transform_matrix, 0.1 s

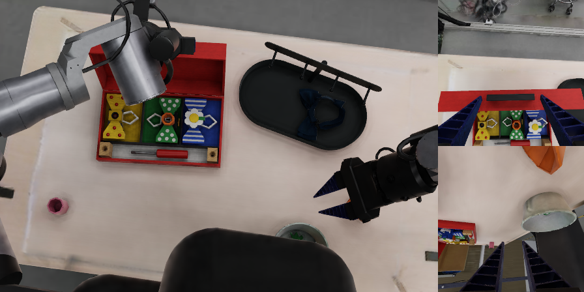R 253 -183 116, -25 58 -78, -91 -42 -1, 31. L 517 185 217, 50 4 -86, 8 -100 0, 96. Camera 137 10 1222, 18 2 -98, 14 -99 0
right matrix: 0.333 -0.908 -0.253 0.253 -0.702 -0.418 0.577 -0.183 -0.629 -0.015 -0.777 0.116; gripper: 0.031
left matrix: 0.861 0.082 0.503 0.517 0.072 -0.997 0.039 0.185 0.504 0.002 -0.864 0.217; gripper: 0.096

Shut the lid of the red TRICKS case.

right matrix: 0.334 -0.909 -0.251 0.253 -0.702 -0.417 0.577 -0.183 -0.629 -0.016 -0.778 0.116; gripper: 0.030
left matrix: 0.861 0.082 0.502 0.520 0.071 -0.997 0.041 0.186 0.504 0.000 -0.864 0.211
